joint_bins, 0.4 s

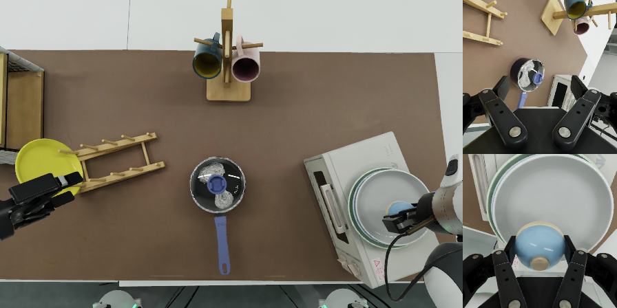R joints 1 -25 3 -124 -2 91 -18, 381 -389 286, -15 -8 -98, 39 -92 2, 64. L joints -17 -41 10 -140 -34 125 -25, 447 303 360, 40 -58 -71, 41 -58 70, 87. Camera 451 0 864, 12 -1 -99, 0 -100 1

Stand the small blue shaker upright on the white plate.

127 130 127 129 127 129 126 71 128 128 128 128 128 128 128 255
